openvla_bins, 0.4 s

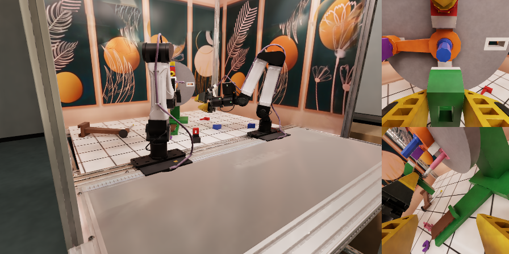R 41 -131 1169, -95 4 31, 29 45 85, 69. L -101 -180 1149, 0 -30 95, 100 -2 -1, 34. Camera 328, 0 -96 -26

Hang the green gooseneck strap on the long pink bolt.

128 128 128 128 128 128 192 128 128 128 128 128 128 62
